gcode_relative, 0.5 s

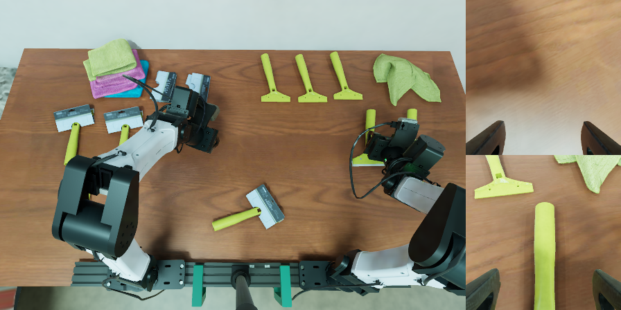R 383 -417 83, 82 -15 -55, -18 -98 -1, 66. L 378 99 64, 26 -37 -89, -44 -87 23, 52. Camera 64 34 794, 34 -1 -94, 0 -100 1

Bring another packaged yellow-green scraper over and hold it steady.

T1 G91 G1 X0.0 Y0.0 Z0.0 A0.0 B0.0 C0.0 S66.1
T2 G91 G1 X-135.5 Y-19.8 Z14.8 A-3.3 B-0.3 C-13.4 S51.8
